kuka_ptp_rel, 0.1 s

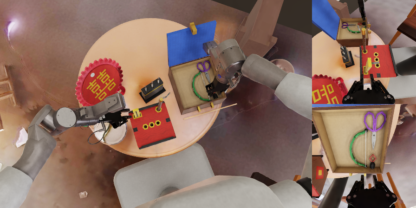R joints 32 47 -56 -79 130 60 -65, 338 -289 138, -16 6 -98, -10 -99 -5, 25. L joints -46 46 80 -86 -26 7 -45, 362 52 206, -5 -70 -71, -100 7 0, 18. Camera 141 28 1176, 22 -8 -97, -35 -94 0

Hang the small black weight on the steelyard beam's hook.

R: PTP_REL {A1 -0.06, A2 -0.03, A3 -0.02, A4 0.51, A5 -0.96, A6 0.43, A7 0.85}
R: GRIP(26.2)
L: GRIP(17.7)
